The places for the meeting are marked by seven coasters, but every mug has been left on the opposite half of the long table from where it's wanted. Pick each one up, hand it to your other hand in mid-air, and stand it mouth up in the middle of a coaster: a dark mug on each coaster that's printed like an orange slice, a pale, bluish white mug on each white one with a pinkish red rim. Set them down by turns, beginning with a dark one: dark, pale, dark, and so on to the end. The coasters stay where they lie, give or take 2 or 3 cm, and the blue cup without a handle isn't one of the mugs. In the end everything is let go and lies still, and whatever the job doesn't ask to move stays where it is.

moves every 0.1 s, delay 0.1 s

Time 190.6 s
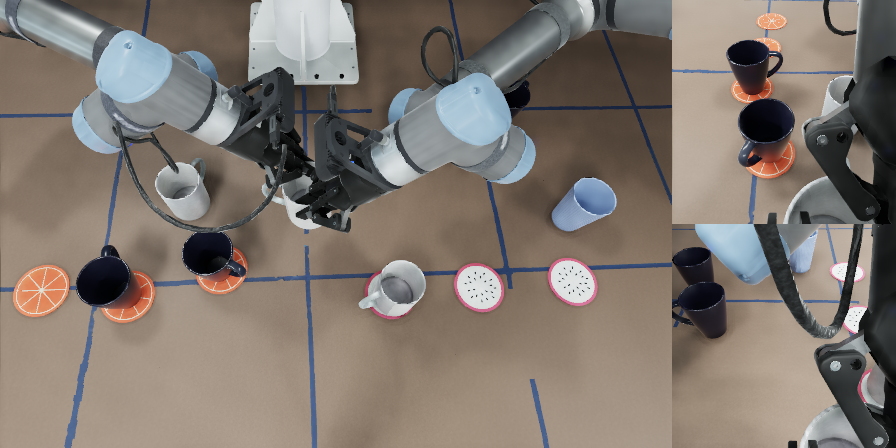C566 R497651341564577503504500400010 L492652324436577497496500600016

L499500500500500500488
L499500500500500500488
L499500500500500500488
R500500501500499500524
R500500501500499500524
R500499501500499500524
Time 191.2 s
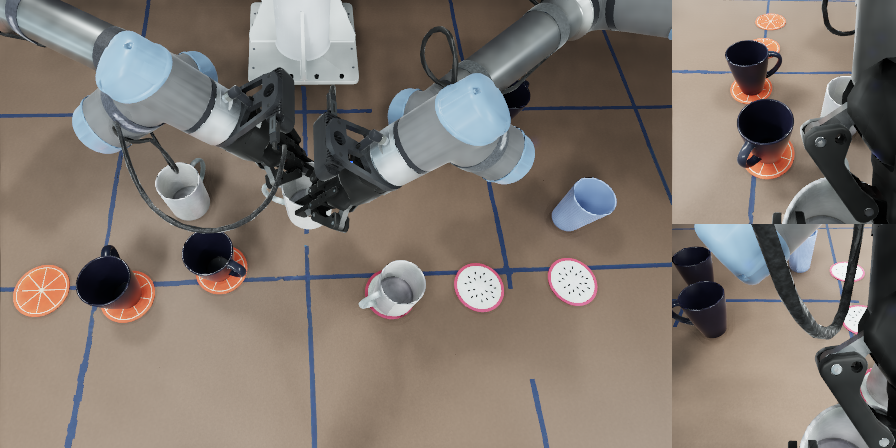C566 R497651341564577503504500400010 L492652324436577498496500600012

R500499501500499500524
R496493500500500500519
R492486499
R483471498
R475458498
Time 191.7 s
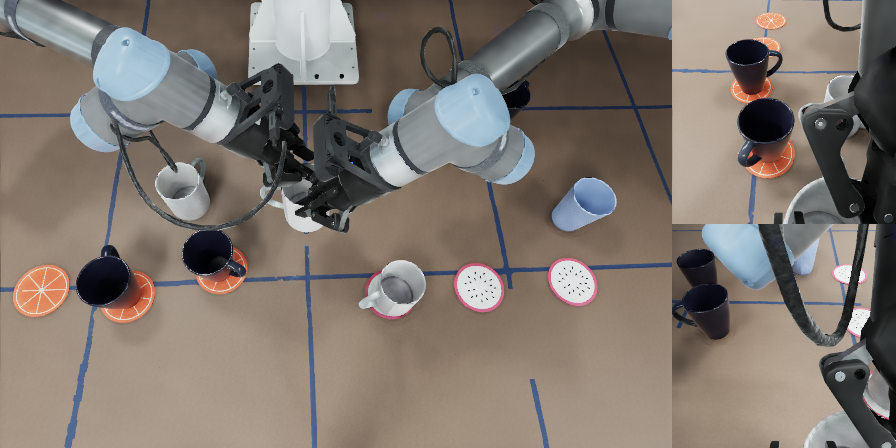C566 R496649342564576503505500400034 L492652324436577498496500600011

R470457502505501501500 L506498498500498500490
R467460505510500501500 L514498496500496500490
R472474508512500501500 L532498491500491500490
R477486509514500501500 L550498486500486500490
R484494507511501501500 L570497480500480500490
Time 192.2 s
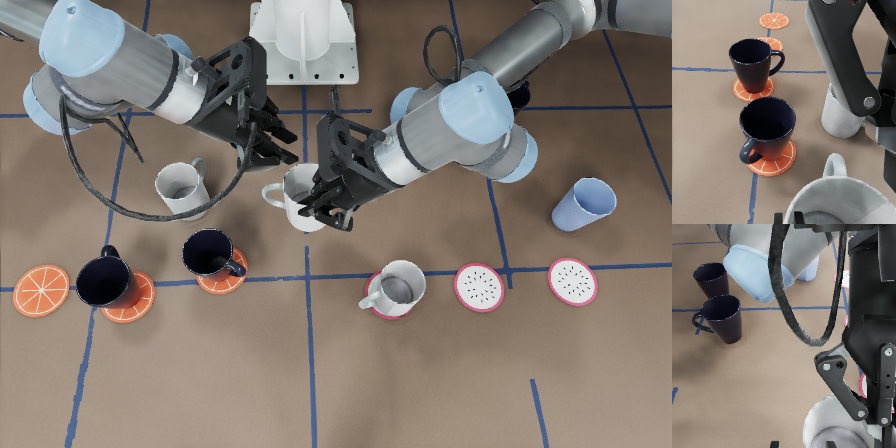C566 R489638343564576508505506400034 L494652323436577496493500600011

R490498505507501501500 L586497476500475500490
R494501502504501501500 L597497474500472500490
R496502500 L603496472500470500490
R497502500 L607496472500469500490
R498502499 L608495471499469500490
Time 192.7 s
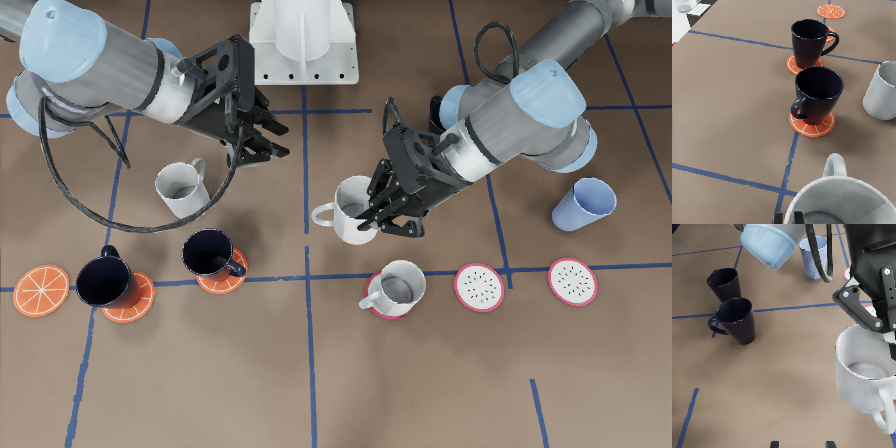C566 R486636344564576514505514401034 L518651316439577480469499595011

R498502499 L609495471499469500490
R499502499 L610495471499469500490
L610497471499468500490
L610498471500468500490
L606510473500470500490
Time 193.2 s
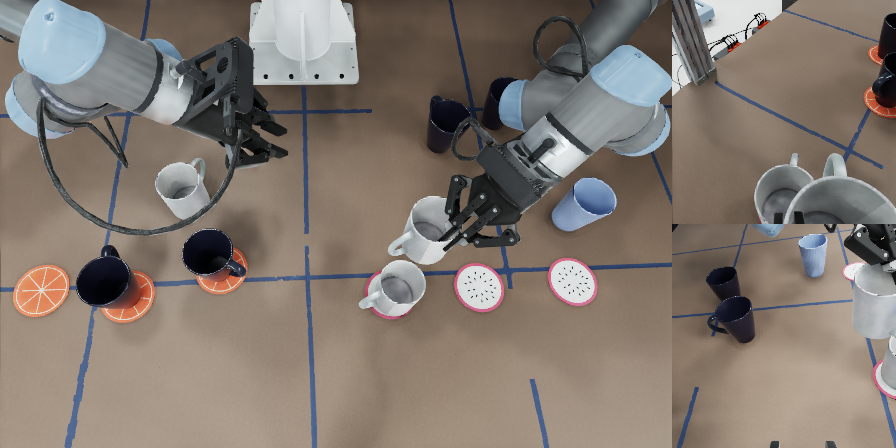C566 R485637344563576514504514401034 L550650308449577462440500580011

L601520474500471500490
L586539479500476500490
L573555482500480500490
L553562487499485500490
L536565492499490500490
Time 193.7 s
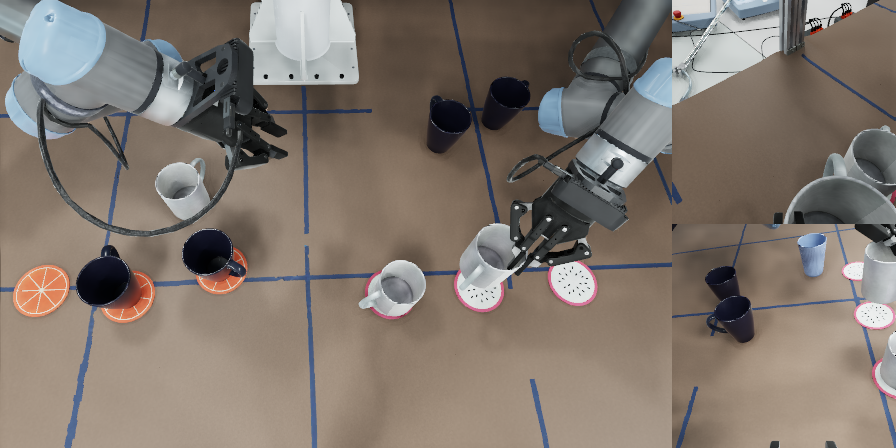C566 R485637344563576513504514401034 L577658300461577449421500561011

L521557496500494500490
L513547499500497500490
L506531499
L503519500
L502510500
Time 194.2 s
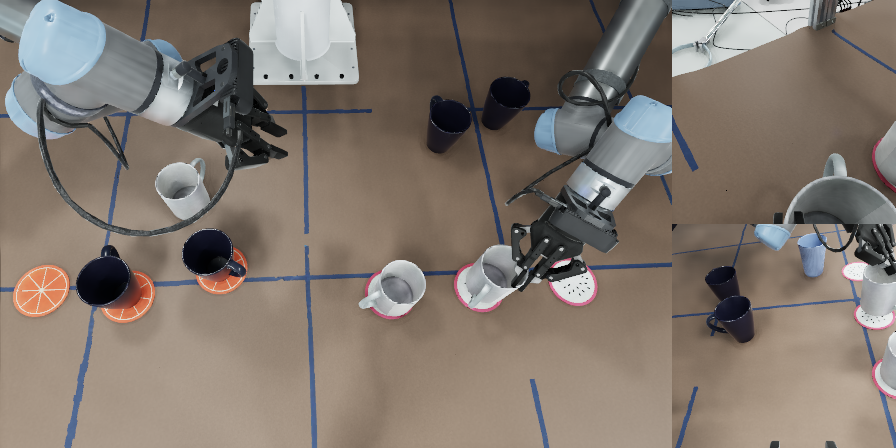C566 R485637344563576513504514401034 L584674299464577447417500556011

L502505500
L501502500
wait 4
L501504500
L501509500
L501513501
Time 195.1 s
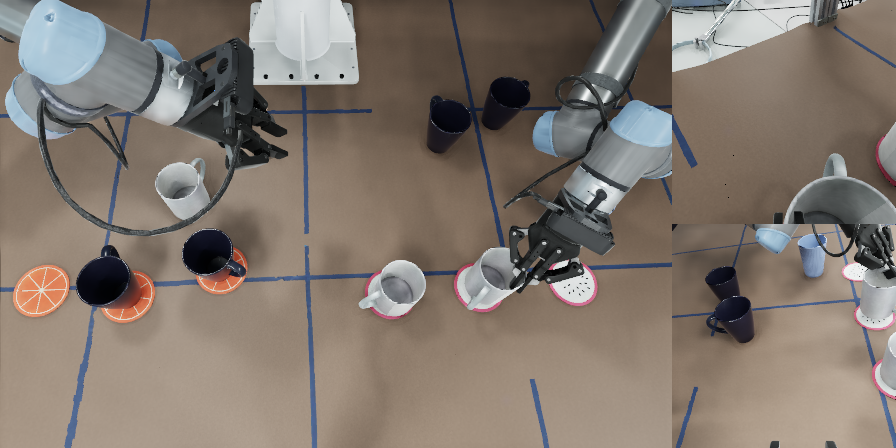C566 R485637344563576513504514401034 L584676299464577447417500555011

L500514501
L500513501
L499511500
L499508500500500500523
L499506500500500500523
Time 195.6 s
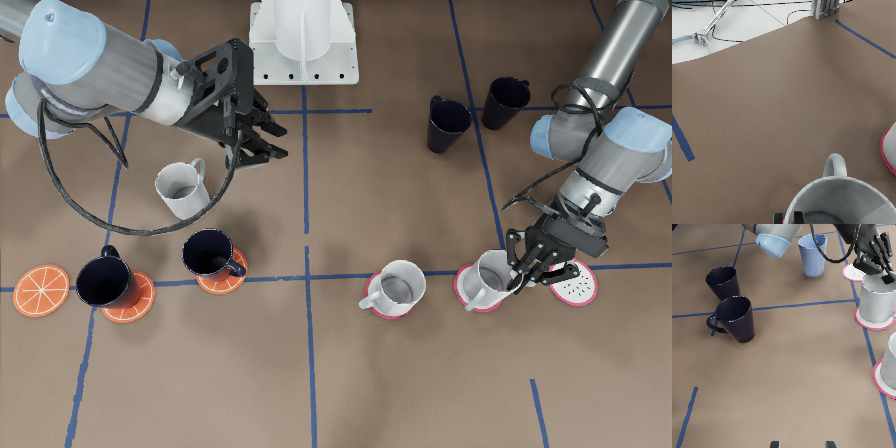C566 R485637344563576513504514401034 L585680299464577447417500555011

L499503500500500500523
L500502500500500500523
L500494501500500500513
L501487502
L502470504
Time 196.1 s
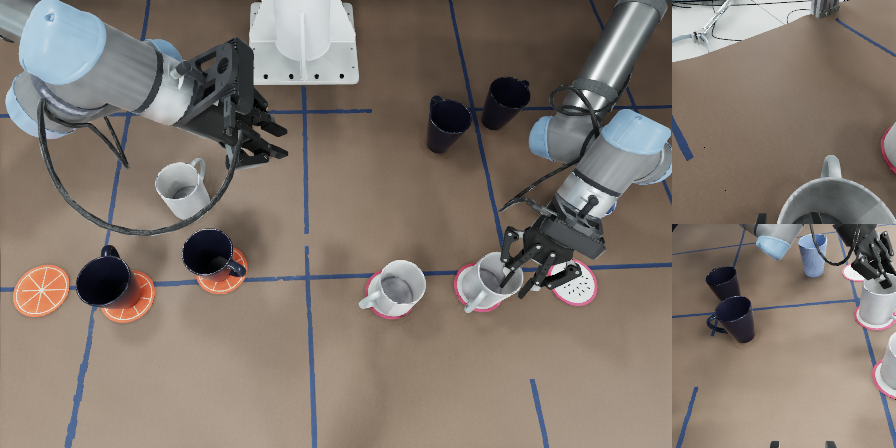C566 R485637344563576514504514401034 L584680299464577446417500555033

L505457506
L508451519500502499500
L510451531499504499500
L513459554499508498500
L515468573498511498500
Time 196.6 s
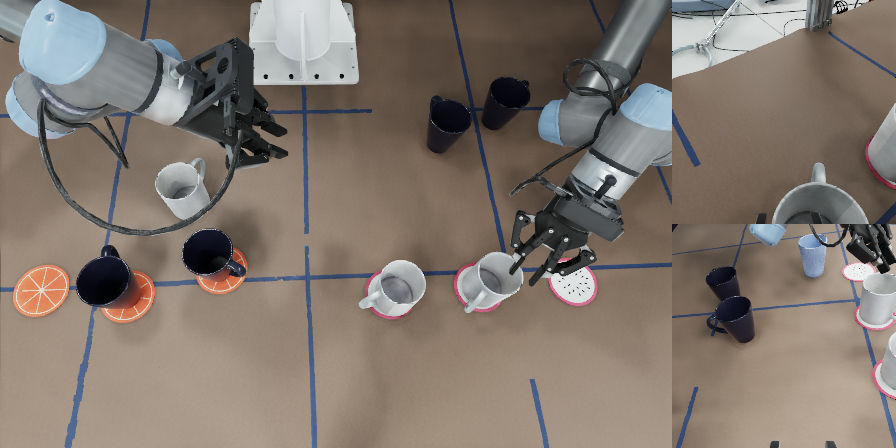C566 R485637344563576514504514401034 L585669303464577447418500557033

L516478589498514498500
L516487600498516498500
L516492605497517498500
L516495608497517498500
L517497608497517498500
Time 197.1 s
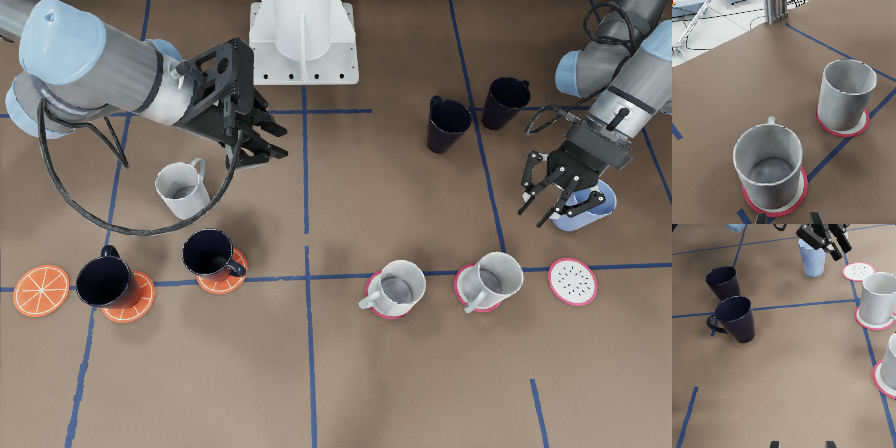C566 R485637344563576514504514401034 L590663329458576451426503568033

L517497609497517498500
L517498609497518498500
L517498609497518498500
L517498609497518497500
L517498609497518497500
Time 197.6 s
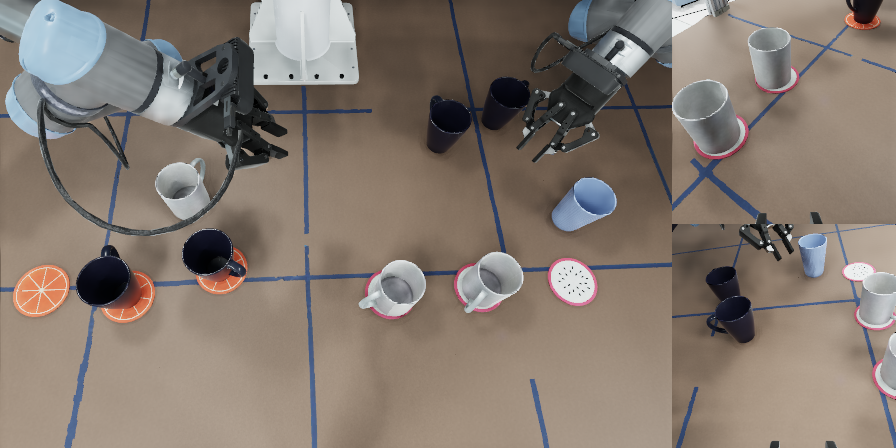C566 R485637344563576514504514401034 L595663362451576456440507580033

L518498609497518497500
L518498609497517498500
L518501606497517498500
L518504603497517498500
L516509590497515498500
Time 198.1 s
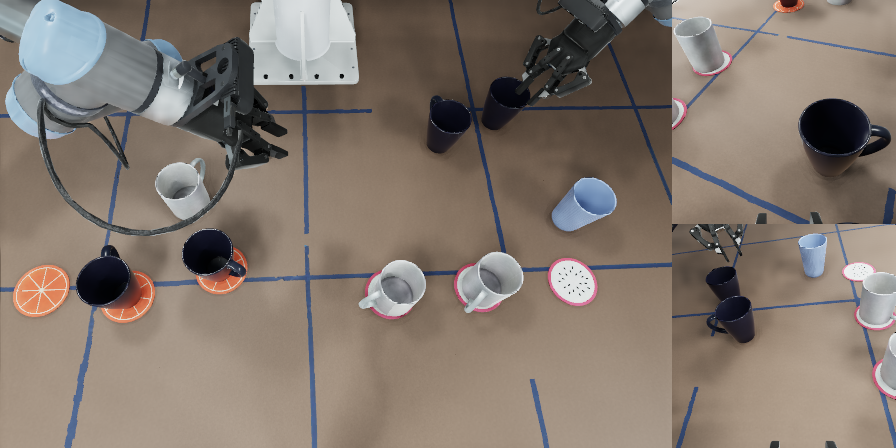C566 R485637344563576514504514401034 L600664395446576464456511589033

L514514578498513498500
L511517556498509499500
L509519539499507499500
L506515523499504499500
L504510512
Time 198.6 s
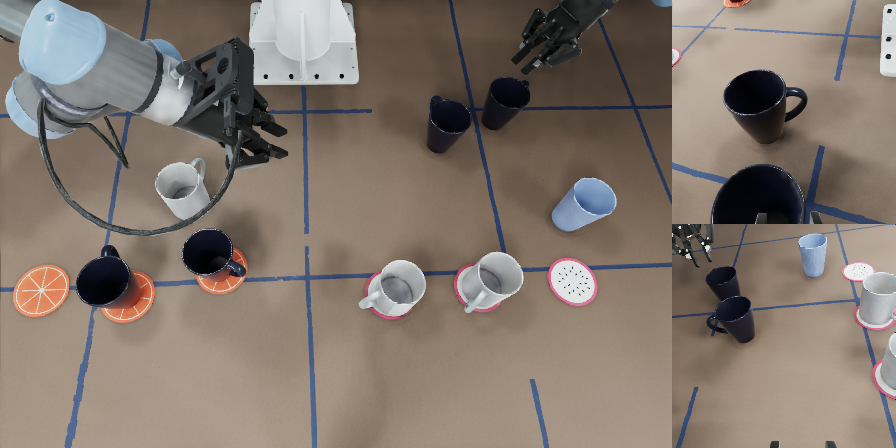C566 R485637344563576514504514401034 L604668417442576469467514593033

L502506506
L502503503
L501501501
hold
hold
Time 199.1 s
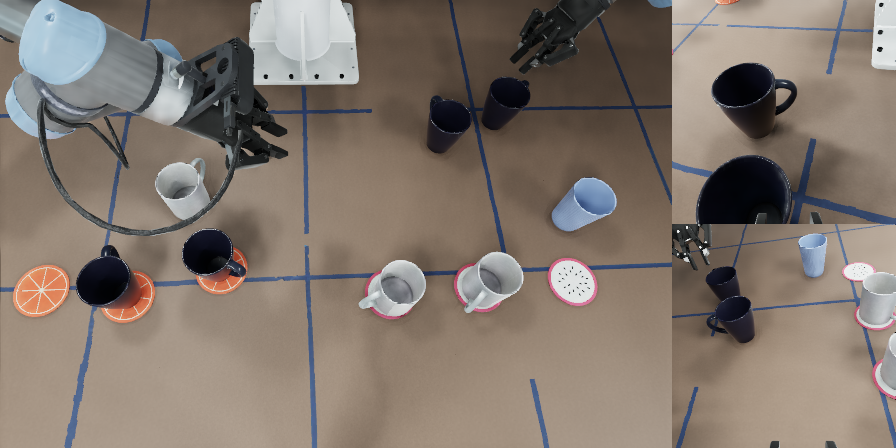C566 R485637344563576514504514401034 L604670419442576469468514594033

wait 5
L495506497
L491513495
L484522491
L479530489
L478530488
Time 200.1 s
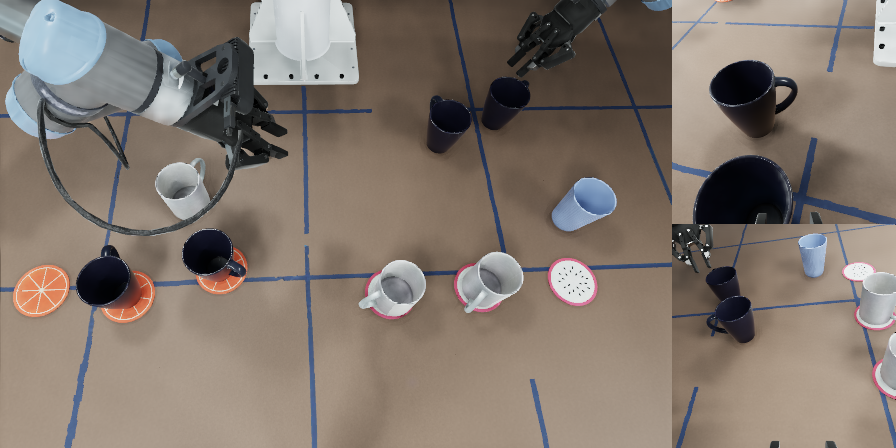C566 R485637344563576514504514401034 L603672418443576469469514594033

L478529489
L482524490
L485519492
L490512495500500500466
L493506497500500500466
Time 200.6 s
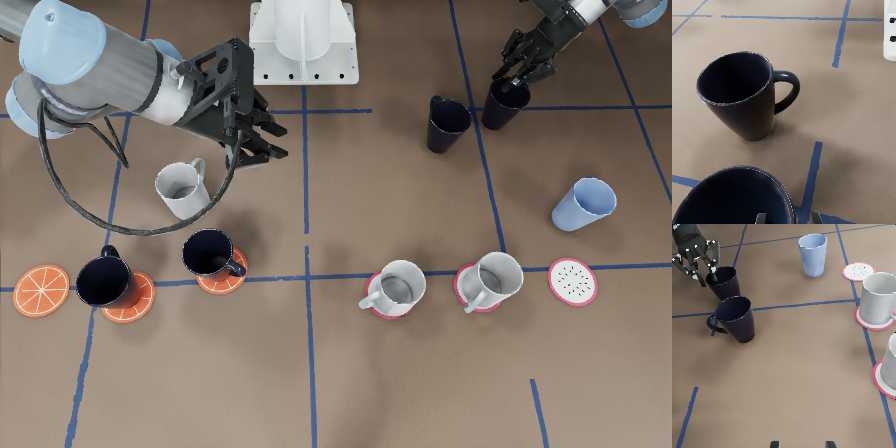C566 R485637344563576514504514401034 L597680415443576469469514594033

L496502498500500500466
L498499499
L498499500500500501481
L498498500500500501490
L498499500500500501489
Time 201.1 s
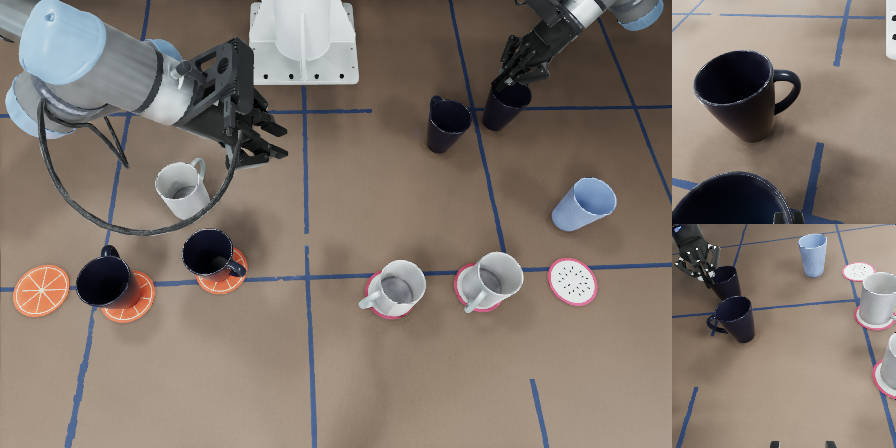C566 R485637344563576514504514401034 L596681414443576469469514594010

L499499500500500501489
hold
hold
hold
L499494500
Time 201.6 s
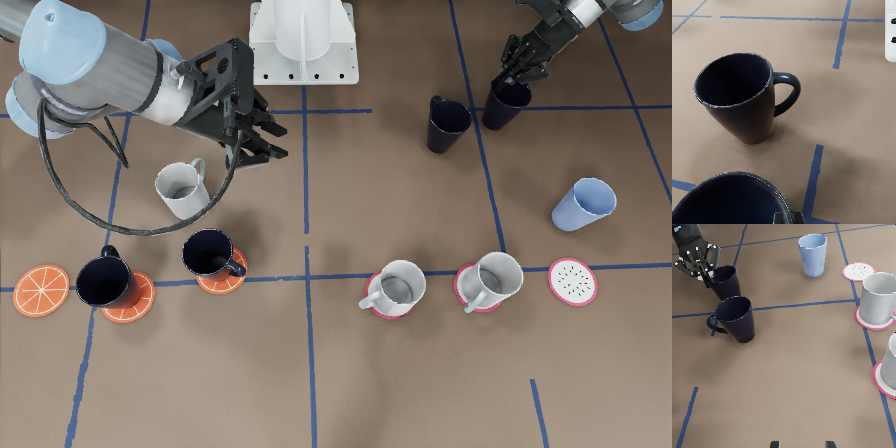C566 R485637344563576514504514401034 L596681414442576469469514594010

L500487500
L500470500
L501456500
L497437498
L492423496
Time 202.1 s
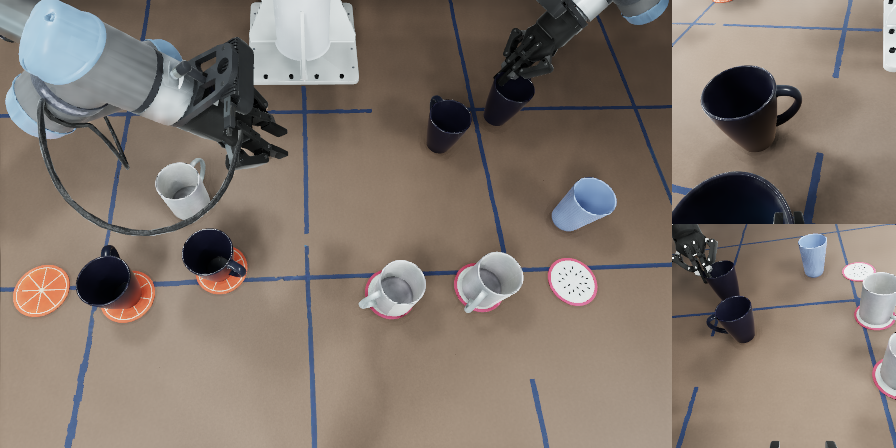C566 R485637344563576514504514401034 L596675414442575469469514594010

L476422488500502499490
L461425481500503499490
L440441471500505499490
L425456464500506499490
L413472458500507500490
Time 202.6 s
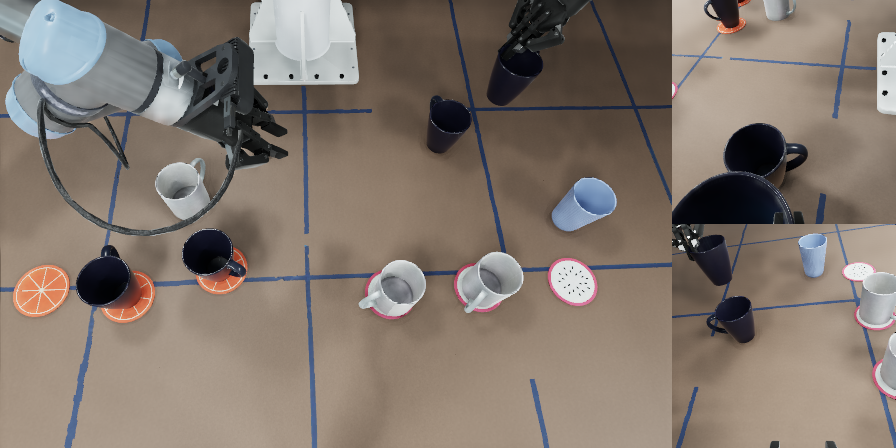C566 R485637344563576514504514401034 L587654410442576471471514595010

L405484454500507500490
L402491452500507500490
L400495451500508500490
L399497451500508500490
L399499451500508500490
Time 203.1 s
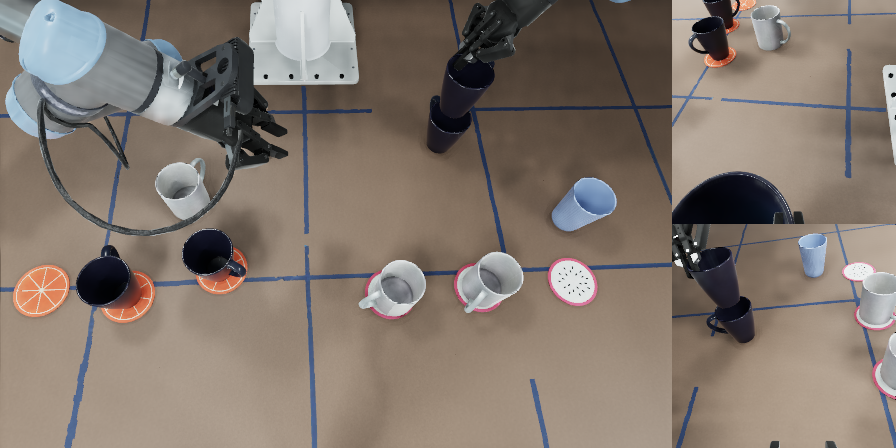C566 R485637344563576514504514401034 L559649397439576475478514597010

L399500451500508499490
L399500451500507499490
L398500451500507499490
L398500451500507500490
L400501452500507500490
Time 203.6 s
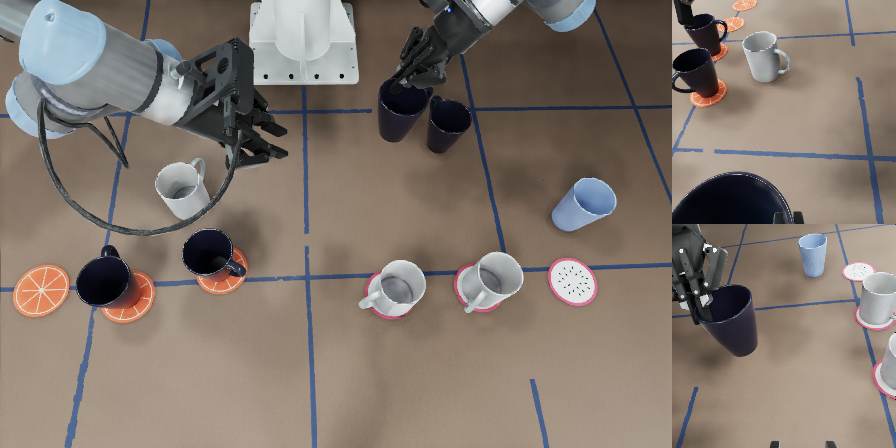C566 R485637344563576514504514401034 L528649382438576480486514598010

L402501453500508500490
L412501458501507500490
L421501462501506499490
L439500470501505499490
L453500477500503499490
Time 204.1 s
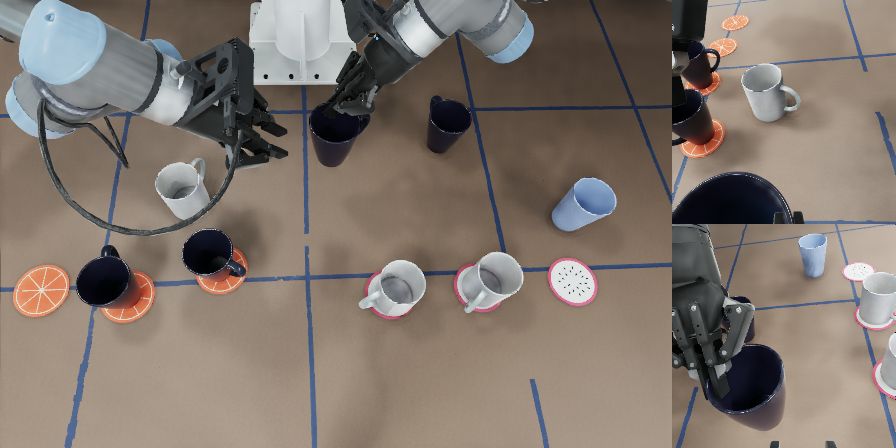C566 R485637344563576514504514401034 L500650369436576485493514599010

L470500485
L482500491
L491500495
L496501498
hold
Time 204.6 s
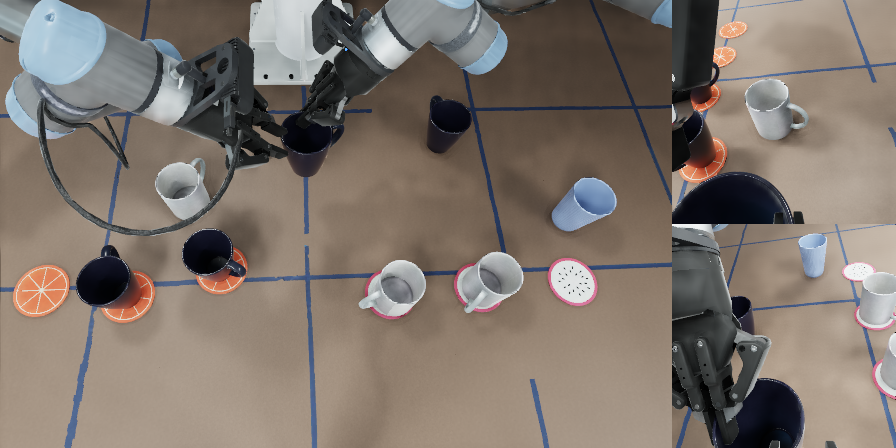C566 R485637344563576514504514401034 L490650365436576486495514599010

hold
hold
L502500501
L502500501
hold
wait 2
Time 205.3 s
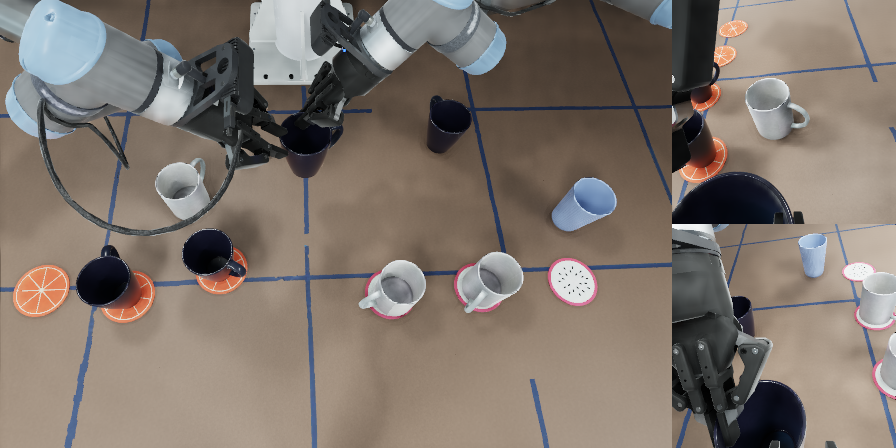C566 R485637344563576514504514401034 L490650365437576486495514599010

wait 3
R504504501
R508509502
R517519504
R526527506
R529529506
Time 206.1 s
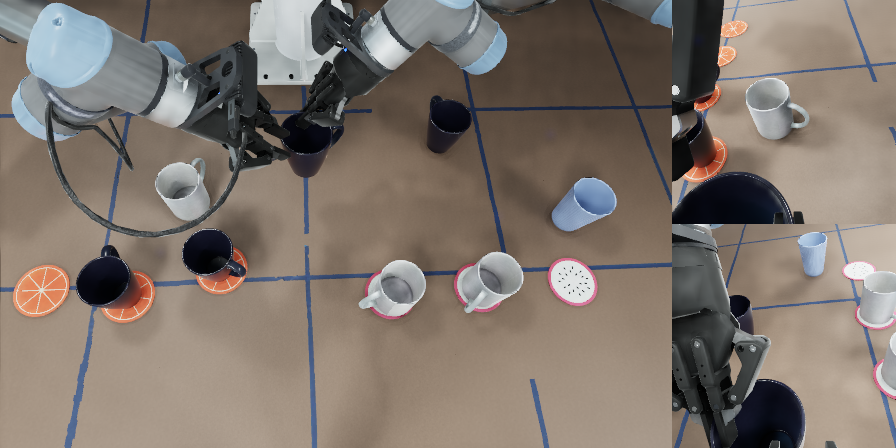C566 R487639344563576513504514401034 L491650365437576486495514599010

R529530506
R526526506
R522523505
R518518504
R515514504
